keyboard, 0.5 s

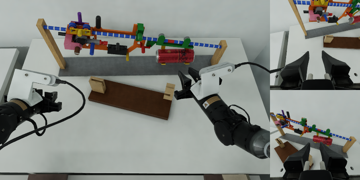R 152 519 357, -32 25 91, 94 0 33, 28. L -264 508 281, 7 70 71, 98 7 -18, 37. Camera 705, -1 87 50, 100 1 0

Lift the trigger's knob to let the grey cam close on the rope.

L> a2 r1 s14 i2 l1
